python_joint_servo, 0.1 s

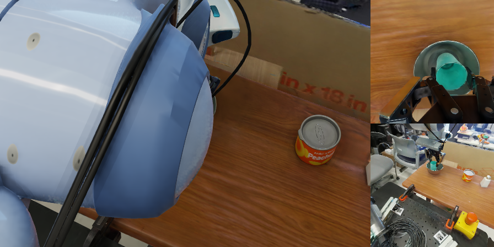R joints 10 31 4 -119 -5 149 18, 568 142 63, 0 -1 -100, 0 100 -1, 50. Camera 107 -126 900, 44 24 -86, 48 -88 0
arm.servo_j([0.170, 0.534, 0.073, -2.077, -0.089, 2.600, 0.308])
arm.gripper.move(0.050)

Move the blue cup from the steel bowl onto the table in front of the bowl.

arm.servo_j([0.155, 0.414, 0.084, -2.117, -0.072, 2.523, 0.289])
arm.gripper.move(0.010)
